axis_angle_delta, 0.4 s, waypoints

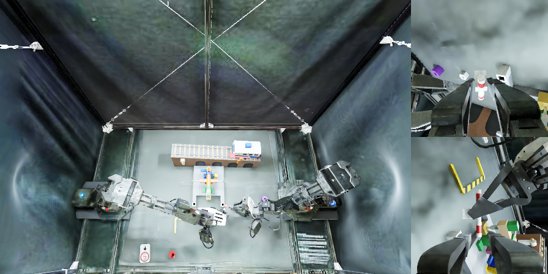R -52 -120 98, 4 90 -43, 35 39 85, 21. L -72 -80 82, 16 -56 -82, 29 82 -50, 14. Camera -228 7 1228, 44 0 -90, 0 -100 0

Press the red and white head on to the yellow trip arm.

right position: 0.0 -1.2 0.4; rotation: -0.52 -0.76 0.40 0.4; gripper: 2.2
left rotation: -0.38 0.47 -0.80 0.2; gripper: 0.3
